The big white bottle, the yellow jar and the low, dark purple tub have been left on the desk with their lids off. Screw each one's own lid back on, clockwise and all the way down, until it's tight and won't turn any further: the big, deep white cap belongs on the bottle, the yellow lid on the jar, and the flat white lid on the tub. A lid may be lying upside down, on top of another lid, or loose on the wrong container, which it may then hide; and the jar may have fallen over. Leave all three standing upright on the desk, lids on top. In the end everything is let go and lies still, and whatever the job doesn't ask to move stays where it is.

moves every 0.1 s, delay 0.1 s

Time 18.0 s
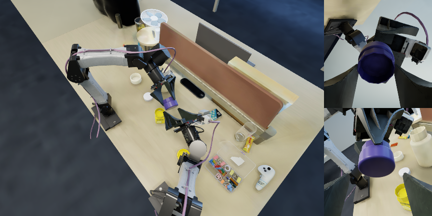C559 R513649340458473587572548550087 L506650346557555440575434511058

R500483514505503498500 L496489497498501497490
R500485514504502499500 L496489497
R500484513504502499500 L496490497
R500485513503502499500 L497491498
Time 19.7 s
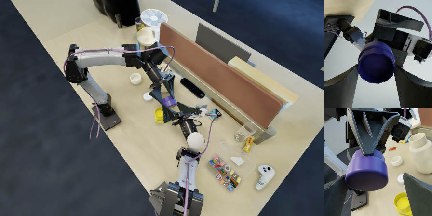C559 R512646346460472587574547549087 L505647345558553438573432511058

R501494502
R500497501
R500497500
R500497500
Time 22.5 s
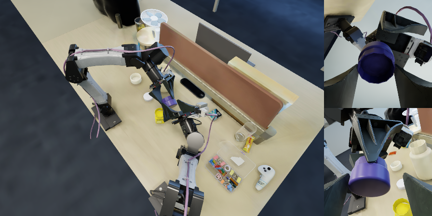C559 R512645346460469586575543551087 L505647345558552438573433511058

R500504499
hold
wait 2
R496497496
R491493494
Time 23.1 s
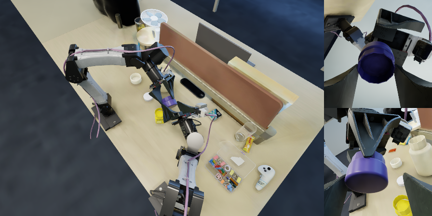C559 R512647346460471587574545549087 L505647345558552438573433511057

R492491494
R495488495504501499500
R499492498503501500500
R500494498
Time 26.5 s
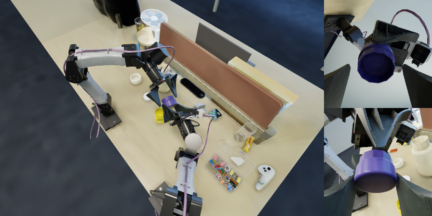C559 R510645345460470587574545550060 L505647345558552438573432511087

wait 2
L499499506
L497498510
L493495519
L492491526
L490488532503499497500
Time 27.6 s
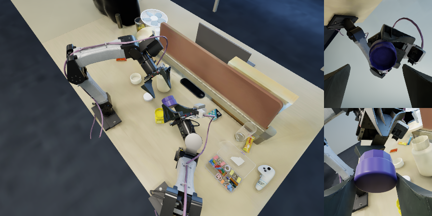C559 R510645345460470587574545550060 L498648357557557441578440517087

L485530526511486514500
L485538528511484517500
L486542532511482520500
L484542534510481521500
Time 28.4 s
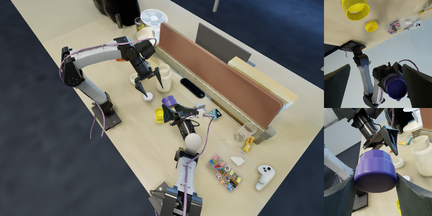C559 R510645345460470587574545550059 L488664370548580465587462532087

L480530525507487515500
L479533526507486515500
L476535526508486516500
L477532524507487515500
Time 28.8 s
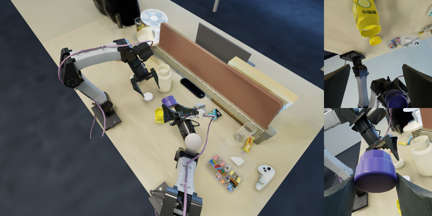C559 R510645345460470587574545550059 L483672375541587473587472540087

L478533527508486516500
L478534530508484518500
L482528526507487515500
L486527529508486517500
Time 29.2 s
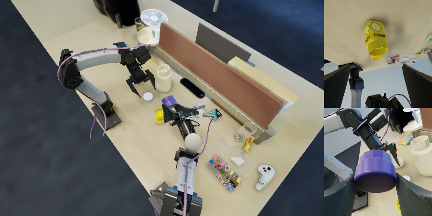C559 R510645345460470587574545550059 L477681380532593482585481550087

L487529534508485520500
L490535540508482523500
L492535543509482522500
L495525536509486517500
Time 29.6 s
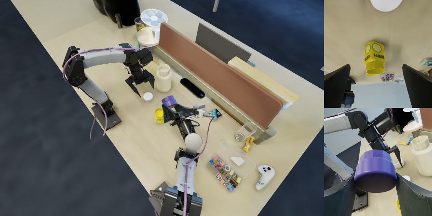C559 R510645345460470587574545550059 L475689387516598489580493560087

L498520531509489512500
L500518527508492508500
L500519524507493507500
L497519520505494507500
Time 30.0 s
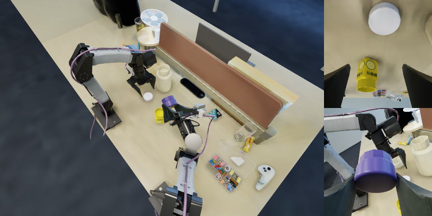C559 R510645345460470587574545550059 L475696392507600494575498566087

L495518517504495507500
L493515513503496507500
L491515510502497507500
L491516509502498506500
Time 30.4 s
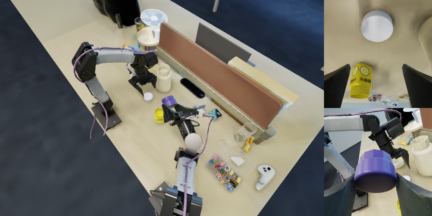C559 R510645345460470587574545550059 L477699395506600497573497568087

L491517508502498506500
L491518507502498506500
L491518507502498506500
L491515507502498506500
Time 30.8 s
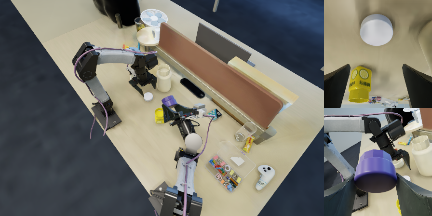C559 R510645345460470587574545550059 L477702396506600498573497569087

L491512507501498506500
L492510507501498506500
L492509507502498506500
L492509507502498505500
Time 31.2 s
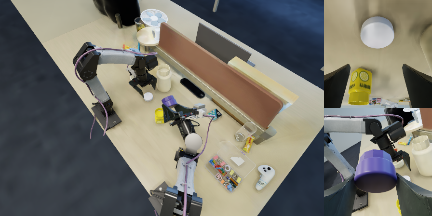C559 R510645345460470587574545550059 L477703396505600498573498569087

L492508507502498505500
L492508507502498505500
L493507507502498505500
L492508507502498505500
L492508507502498505500
L492507507502498505500
L492507507502498505500
L492507507502499505500
L492507507502499505500
L492507507502499505500
L492507507502499505500
L493507507502499505500
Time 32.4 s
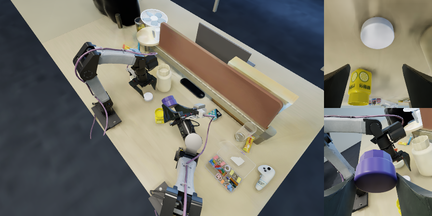C559 R510645345460470587574545550059 L477703396505600498572498569087

L493507506501499505500
L495505504501499504500
L496503503
L497502503
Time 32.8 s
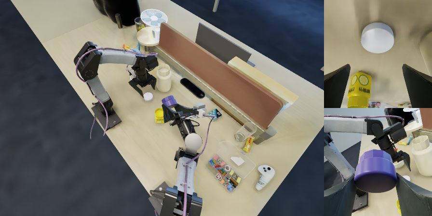C559 R510645345460470587574545550059 L476704397502600499572499569087

L497502502
L498502502
L498502502
L498502502
L498502502
L498510503
L500518504
L499523503
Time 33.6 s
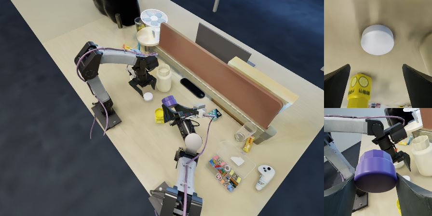C559 R510645345460470587574545550059 L476706398502600500572499569087

L497523501
L496519500
L497514500
L497512500
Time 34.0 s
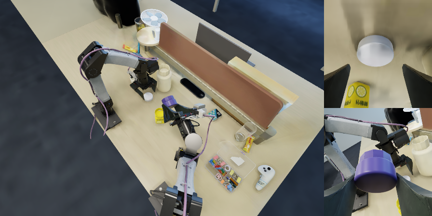C559 R510645345460470587574545550059 L476712398501600500572499570087

L498511501
L497511500
L497510500
L497509500
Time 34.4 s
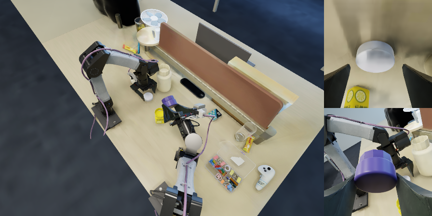C559 R510645345460470587574545550059 L476715398501600500572499570087

L497509500
L497507500
L497505500
L498503501
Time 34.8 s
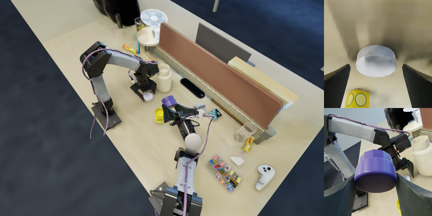C559 R510645345460470587574545550059 L475717398501600499572500570087

L498503501
L499502501
L499502500
hold
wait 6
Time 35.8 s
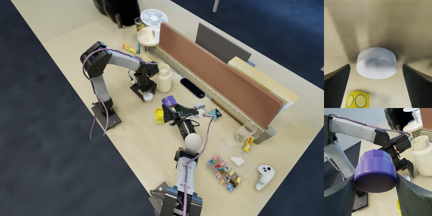C559 R510645345460470587574545550059 L475718398500600499572500570087

hold
L500500500500500500460
L500500500500500500460
L500500500500500500460
L499500500500500500460
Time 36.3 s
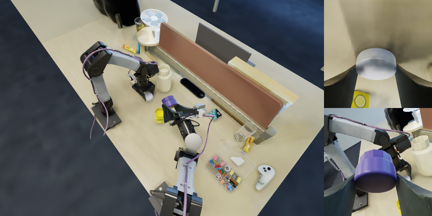C559 R510645345460470587574545550059 L475718398501600500572500570060

L499500500500500500460
L499500500500500500460
L500493500
L500488500
L502477501
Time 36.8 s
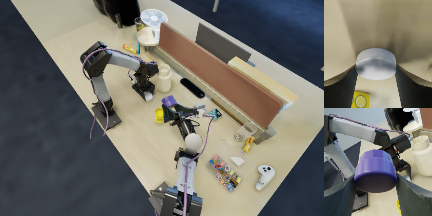C559 R510645345460470587574545550059 L475718398500600499572501570060

L505466502500500497490
L517455500498501489490
L526450495495502482490
L531452484489504478490
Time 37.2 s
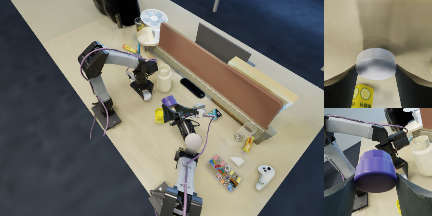C559 R510645345460470587574545550059 L473711396498600496571504570060

L534456476485506475490
L534456470482508475490
L533453467480509474490
L532446464480510474490
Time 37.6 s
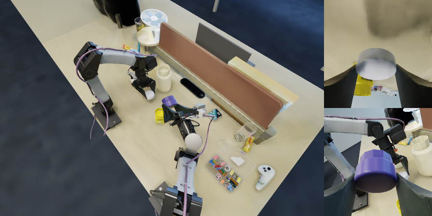C559 R510645345460470587574545550059 L480702390514597482573502568060

L532441462479511474490
L534438460479511474490
L536437458480510472490
L537441458480508471490
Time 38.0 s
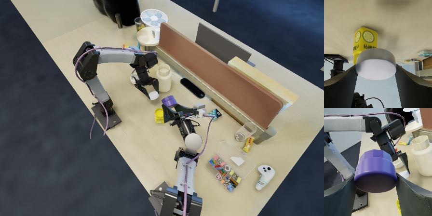C559 R510645345460470587574545550059 L487691381530588462578501563060

L537444461481505470490
L533447464480504471490
L524450461477504475490
L512450461475509480490
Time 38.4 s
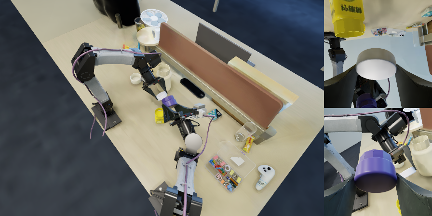C559 R510645345460470587574545550059 L499679372551570450579486560060

L505446462475513483490
L498434469477518486490
L495423476479522488490
L497413483482522484490
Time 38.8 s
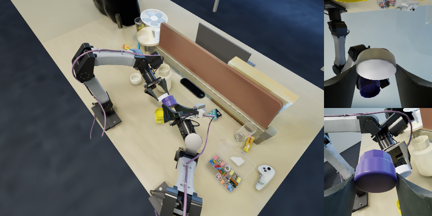C559 R510645345460470587574545550059 L499667363548553430583496555060

L499412488485520479490
L502432485490515478490
L507453484494510478490
L506469481495506484490
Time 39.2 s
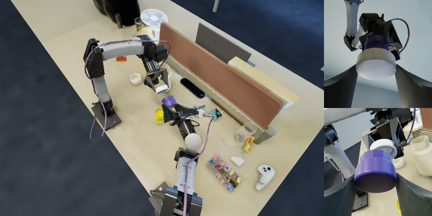C559 R510645345460470587574545550059 L497646360538540416592498540060

L505474484494504490490
L504479487494502493490
L504481488495501494490
L504483487495501495490
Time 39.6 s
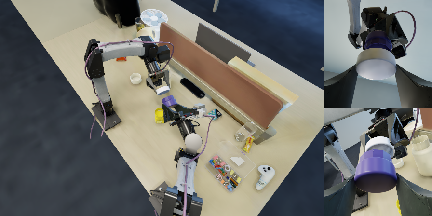C559 R510645345460470587574545550059 L499645357537536414593492536060

L501484486494501497490
L498484485494501498490
L497484484494501498490
L496482487495501497490
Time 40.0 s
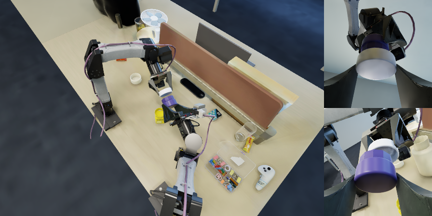C559 R510645345460470587574545550059 L501646355537536414593490536060

L495482489495501498490
L495482492495501497490
L495483492495501496490
L494483492495501496490
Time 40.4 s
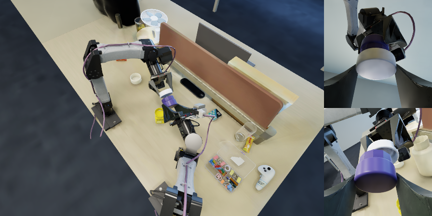C559 R510645345460470587574545550059 L502645354538536415592492537060

L494482492495502496490
L494481492496502496490
L494481492496502495490
L495481492496502495490
L494481492496502495490
L494481492496502496490
L494481492496502496490
L494481492496502495490
L495481492496502495490
L494481492496502495490
L494481492496502495490
L494481492496502495490
L494481492496502496490
L494481492496502496490
L494481492496502495490
L495481492496502495490
L494481492496502495490
L494481492496502495490
L494481492496502495490
L494481492496502496490
L494478489495502495490
L494474486494503493490
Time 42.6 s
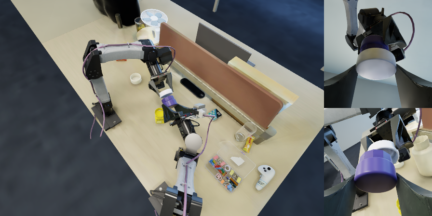C559 R510645345460470587574545550059 L502646354538536415592493538060

L494471482493503492490
L493471480492503493490
L493475481491503496490
L493478482492503498490
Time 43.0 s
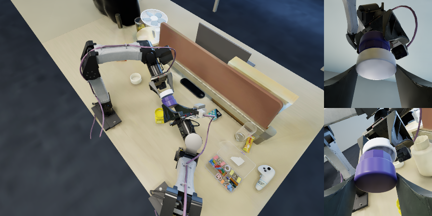C559 R510645345460470587574545550059 L502643351539533414592487537060

L494481487493502498490
L493482490493502498490
L492483492494502498490
L492483492494503498490
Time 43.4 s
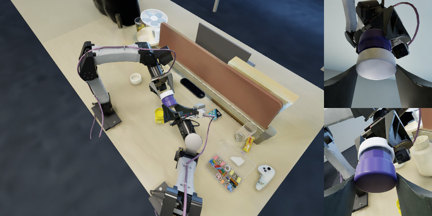C559 R510645345460470587574545550059 L503642349539531414592488538060

L492483492495503497490
L492482492495503496490
L492483492495503496490
L492483492495503496490
L492483492495503496490
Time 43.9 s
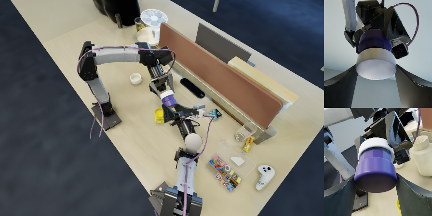C559 R510645345460470587574545550059 L503642349539531413592490538060

L492482492496504496490
L492482492496504496490
L493482492496504495490
L494481492496503494490
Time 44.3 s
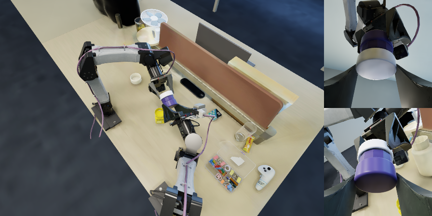C559 R510645345460470587574545550059 L502642349539531413592492538060

L494481492496503494490
L494482492496503494490
L492482492496504495490
L492482492496504496490
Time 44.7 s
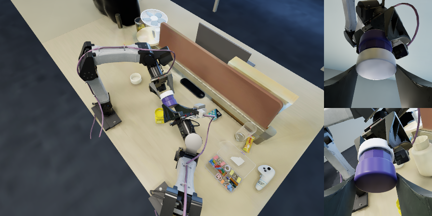C559 R510645345460470587574545550059 L503642349539531413592490538060

L492482492496504496490
L494482493496503494490
L495482493496503493490
L494482493496503494490
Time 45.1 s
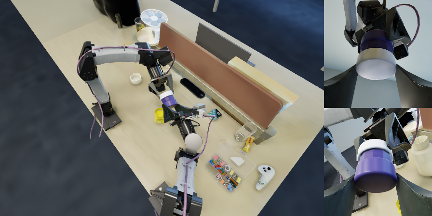C559 R510645345460470587574545550059 L502642349539531413592492538060

L492482492496504496490
L492483492496504496490
L493482492496504495490
L494482493496503494490
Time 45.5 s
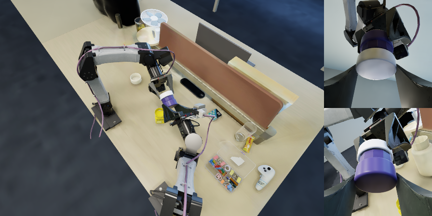C559 R510645345460470587574545550059 L502642349539531413592492538060

L494482493496503494490
L495483490497504492490
L495485488497505492490
L495486486497506493490
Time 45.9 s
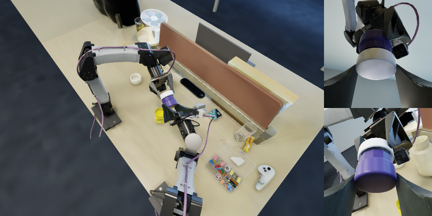C559 R510645345460470587574545550059 L503642349540531414592489538060

L500500500500500500490
L500500500
hold
L499498498
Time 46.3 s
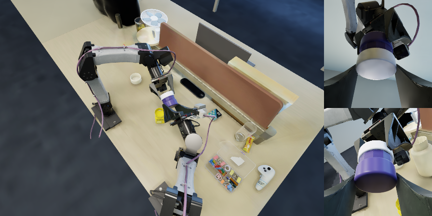C559 R510645345461470587575545549059 L503643348539532414592487537060

L499498498
L499498498
L500498496499502500490
L501498494499503500490
L502499492
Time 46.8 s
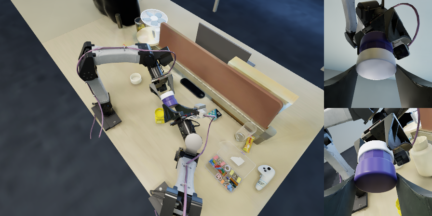C559 R510645345461470587575545549059 L503643348539531413592488537060

L504500491
L504500490
L504500490
L502499493498501502490
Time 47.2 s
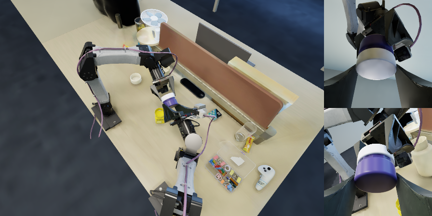C559 R510645345461470587575545549059 L504643347539531413592486536060

R498500500 L501501490499501503490
R497500500 L500500500500500500490
R496500500
R496500500
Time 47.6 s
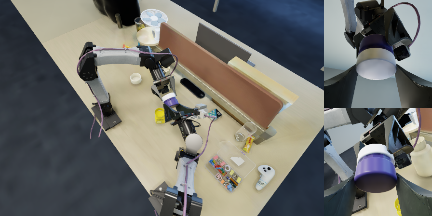C559 R511645345462470587575545548059 L505643347539529413592487537060

R496500500
R496500500 L502501494
R496500500 L503503490
R496500500 L503503491
